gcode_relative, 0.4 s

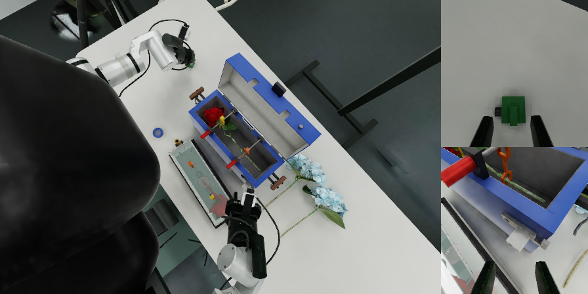R 257 -185 149, 49 53 -69, 71 -71 -3, 43. L 422 459 80, 48 31 -82, 54 -84 0, 40. Camera 202 -124 894, 12 18 -98, 82 -58 0

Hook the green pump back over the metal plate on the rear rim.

T1 G91 G1 X-0.6 Y-2.5 Z-4.8 A-1.3 B-0.7 C0.0 S43.8
T2 G91 G1 X0.0 Y0.0 Z0.0 A0.0 B0.0 C0.0 S40.0
